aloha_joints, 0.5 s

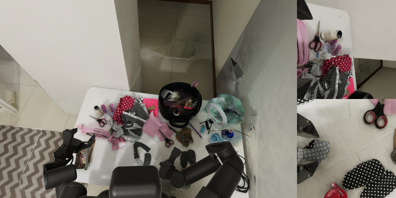R joints -73 -42 137 -139 -132 -59 -67, 222 -167 32, 17 -11 -98, -52 -85 0, 48. L joints 21 13 27 -154 -7 72 -48, 378 328 234, 79 -22 -57, -27 -96 -1, 108. Camera 55 -46 1269, 47 2 -88, 5 -100 0
[0.368, 0.221, 0.474, -2.681, -0.115, 1.259, -0.844, 1.00, -1.272, -0.734, 2.394, -2.422, -2.303, -1.029, -1.171, 0.44]

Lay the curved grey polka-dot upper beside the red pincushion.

[0.368, 0.221, 0.474, -2.681, -0.115, 1.259, -0.844, 1.00, -1.281, -0.778, 2.364, -2.360, -2.366, -0.934, -1.105, 0.34]
